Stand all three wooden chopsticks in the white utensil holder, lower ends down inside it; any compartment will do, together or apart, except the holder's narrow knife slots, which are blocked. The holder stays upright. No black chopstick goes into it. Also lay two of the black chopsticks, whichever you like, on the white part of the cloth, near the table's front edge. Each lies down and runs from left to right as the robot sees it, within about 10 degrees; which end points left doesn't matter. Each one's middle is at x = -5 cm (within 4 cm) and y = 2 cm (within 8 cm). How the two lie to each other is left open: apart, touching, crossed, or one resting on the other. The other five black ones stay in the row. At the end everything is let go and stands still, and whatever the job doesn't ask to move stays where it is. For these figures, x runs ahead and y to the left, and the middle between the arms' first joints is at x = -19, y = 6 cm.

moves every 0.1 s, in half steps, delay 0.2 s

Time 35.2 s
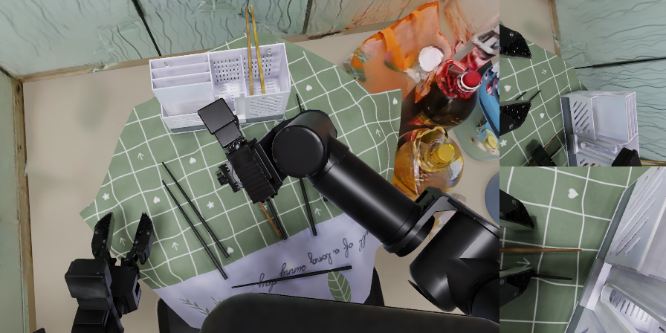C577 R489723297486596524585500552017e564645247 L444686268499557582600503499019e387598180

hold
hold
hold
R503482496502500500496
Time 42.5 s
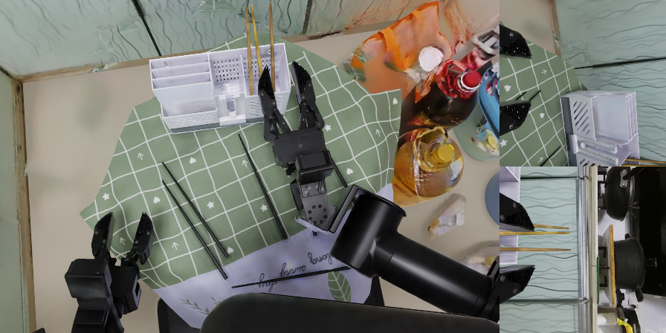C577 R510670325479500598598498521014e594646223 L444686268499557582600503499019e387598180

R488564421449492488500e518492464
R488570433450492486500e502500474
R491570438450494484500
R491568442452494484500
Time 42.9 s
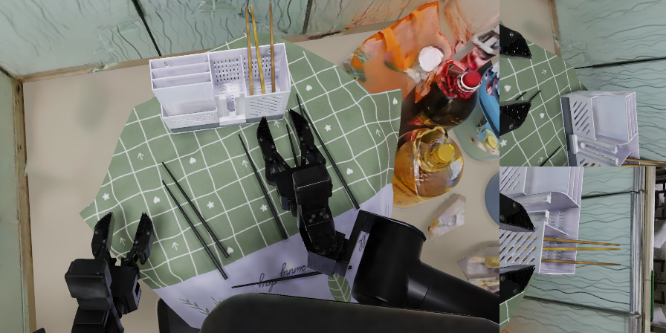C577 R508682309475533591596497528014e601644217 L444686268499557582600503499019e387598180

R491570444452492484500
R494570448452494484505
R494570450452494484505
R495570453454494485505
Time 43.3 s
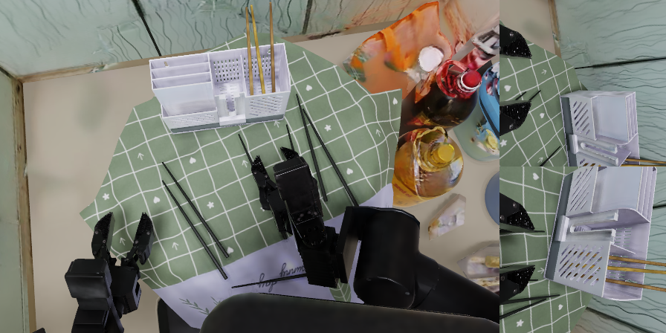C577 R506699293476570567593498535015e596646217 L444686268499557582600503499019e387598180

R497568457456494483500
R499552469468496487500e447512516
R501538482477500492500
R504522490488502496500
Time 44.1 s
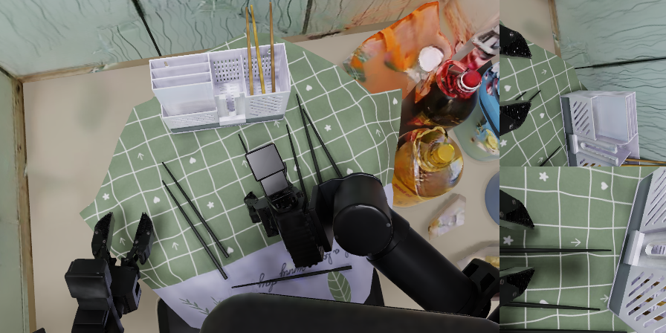C577 R504714282483591538591500541019e583650221 L444686268499557582600503499019e387598180

R500520510
R499538520
R498540516
R499532508
R500524500e509496522
R502518500e513496522
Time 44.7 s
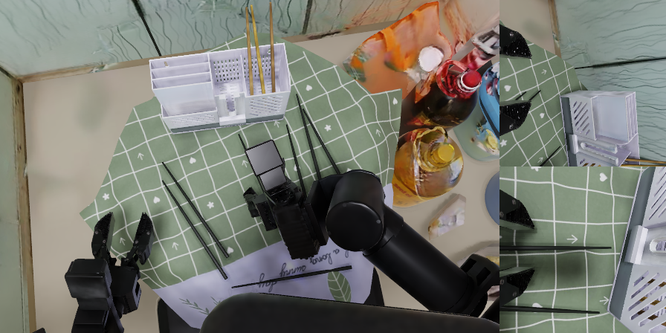C577 R503720285483591538592500540019e582650223 L444686268499557582600503499019e387598180

R502510500498498498480
R498504498498498500480
R500500500500500500486
R500500498500500500495
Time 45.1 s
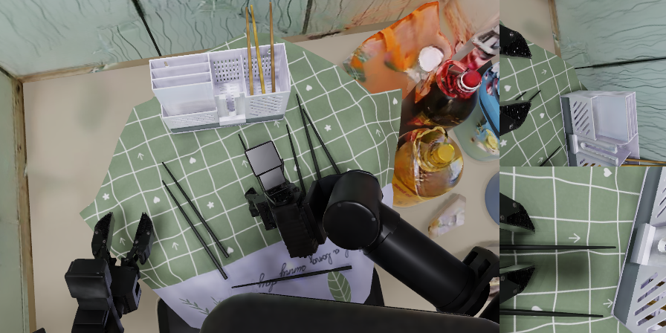C577 R504723285483591537591500541006e584649226 L444686268499557582600503499019e387598180

R500500498500500500495
R500500498500500500495
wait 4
R501484494500492500495
R504466490500486500495
R507458481500468500495
R512456474502452500495
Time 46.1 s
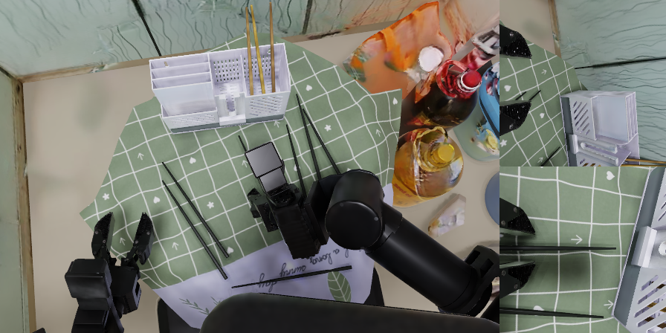C577 R504722284482592536590500544006e586649227 L444686268499557582600503499019e387598180

R517472466502444500495
R514484464502444500495
R518492464502444498495
R516492462500444500495
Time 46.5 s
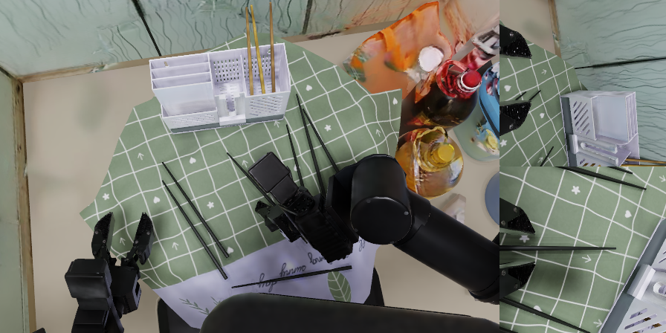C577 R507715277471591528571501570006e596644234 L444686268499557582600503499019e387598180

R519494456500442500495
R522494451502442500495
R524498439502444500495
R527502429500444500495
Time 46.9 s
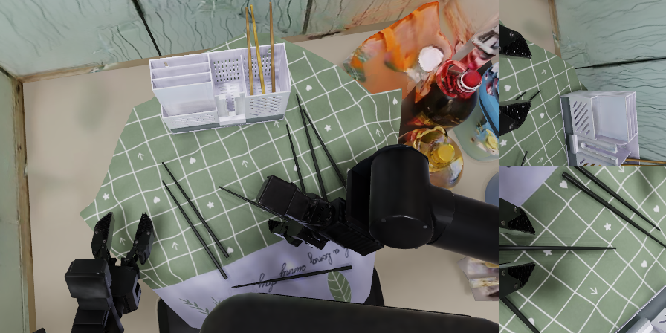C577 R511715269462591515538501592006e606635245 L444686268499557582600503499019e387598180

R531506418498444500495
R535508416500448498495
R529508432500462498495
R522506447498472500495
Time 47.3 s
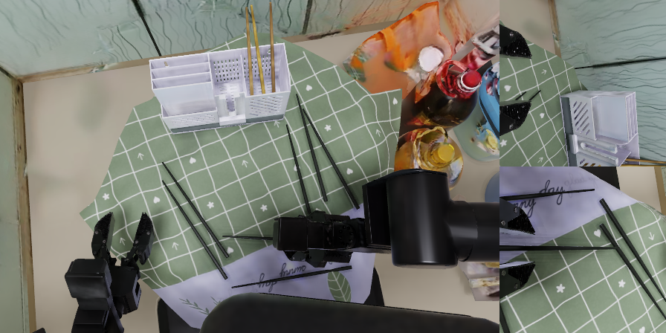C577 R517716254459591499496499600006e614624252 L444686268499557582600503499019e387598180

R510502477500486500495
R505500493
hold
hold
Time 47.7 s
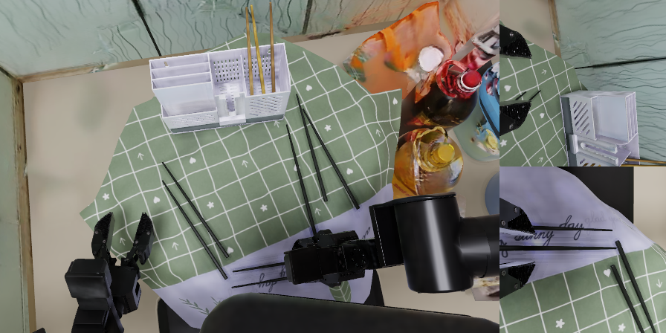C577 R520716247460591494484500599006e616620254 L444686268499557582600503499019e387598180

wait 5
R498516500
R498530500
R502534498
R505530497
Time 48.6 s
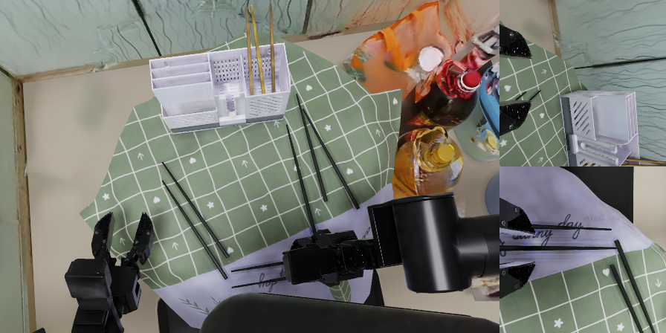C577 R519719248460591494484499599006e616621254 L444686268499557582600503499019e387598180

R502518498498500500514
R502510500498500500510
R502504500500500500508
hold
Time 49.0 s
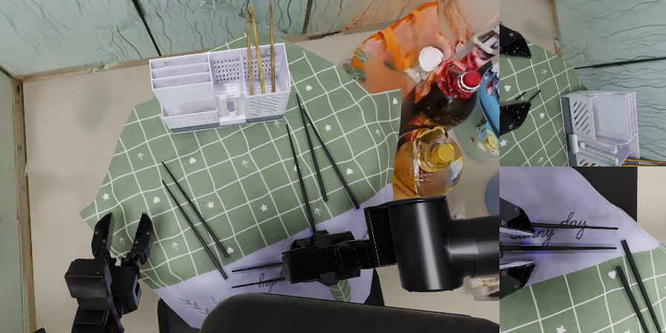C577 R520722247460591493484500599010e615622254 L444686268499557582600503499019e387598180

hold
hold
R510482504
R518460503
R545432511500500500525
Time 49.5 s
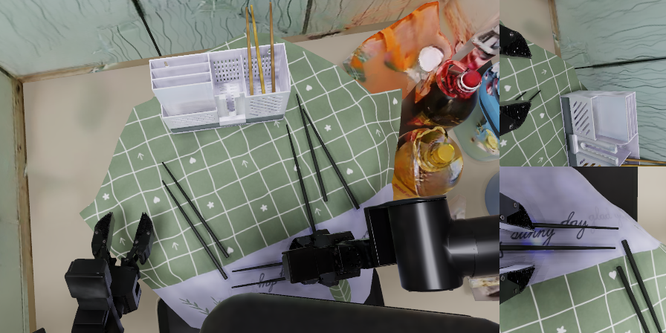C577 R520722247460591493484500599014e616621253 L444686268499557582600503499019e387598180

R566412516500500502525
R594418523502500500540
R600430522502500502538
R585454515500500500540
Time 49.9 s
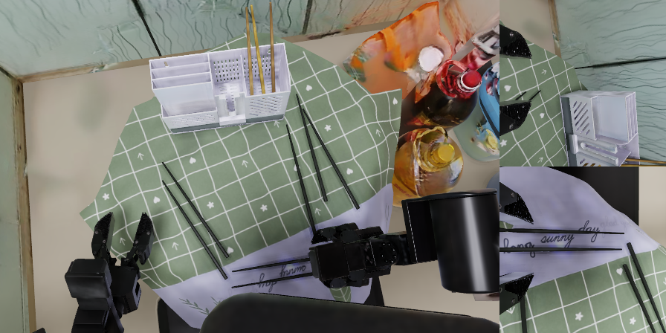C577 R531709249460591493484501599036e626610251 L444686268499557582600503499019e387598180

R561468510500500500529
R528482504500500500517
R512496502500500500507
hold
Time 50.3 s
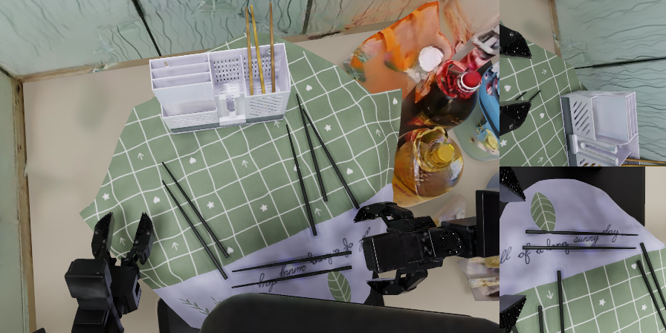C577 R546700252460591493484500599078e637593242 L444686268499557582600503499019e387598180

hold
hold
hold
hold
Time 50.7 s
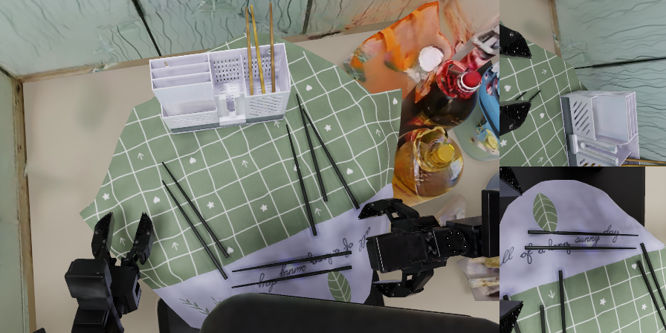C577 R547700252459591493483500599082e638592241 L444686268499557582600503499019e387598180

hold
hold
hold
hold
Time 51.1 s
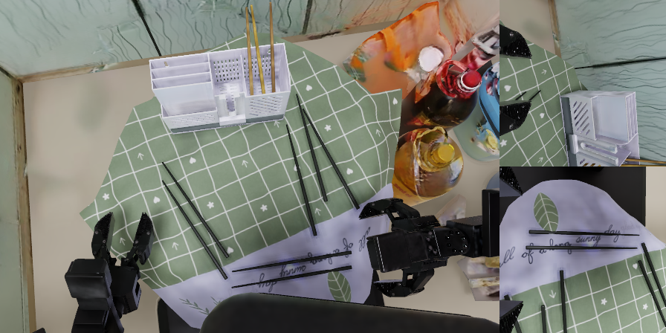C577 R547700252460591493484500599082e638592241 L444686268499557582600503499019e387598180

hold
hold
hold
hold
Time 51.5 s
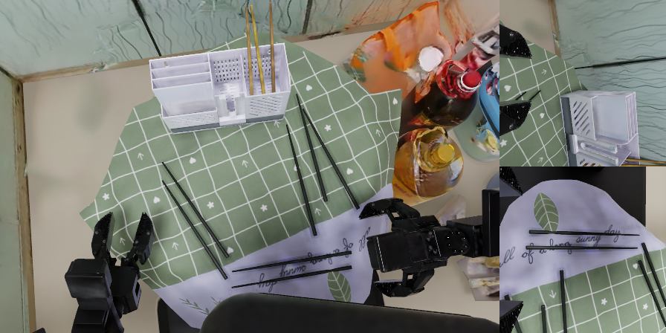C577 R547700252460591493484500599082e638592241 L444686268499557582600503499019e387598180

hold
hold
hold
hold
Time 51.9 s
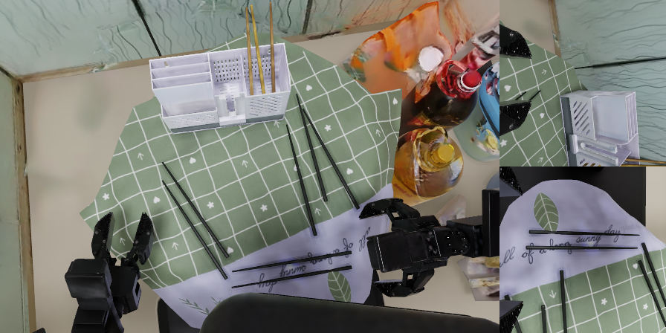C577 R547700252460591493484500599082e638592241 L444686268499557582600503499019e387598180

done
